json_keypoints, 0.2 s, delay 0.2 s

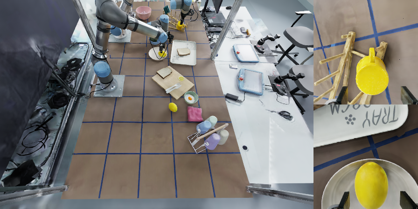R 488 25 82, -1 0 -100, -34 -94 0, 75. L 709 435 148, 0 51 -86, -21 -84 -50, 78. Camera 423 -1126 1010, 1 49 -87, 100 0 1
{"right": {"points": [488.8, 24.6, 202.3, 504.0, 69.5, 82.3, 472.1, -19.6, 82.2]}, "left": {"points": [709.3, 373.5, 251.5, 699.4, 393.5, 123.9, 719.5, 475.8, 172.6]}}

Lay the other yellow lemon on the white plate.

{"right": {"points": [570.5, -121.2, 202.7, 592.5, -79.3, 82.7, 547.4, -162.0, 82.6]}, "left": {"points": [709.3, 373.4, 251.4, 699.4, 393.6, 123.8, 719.4, 475.7, 172.6]}}
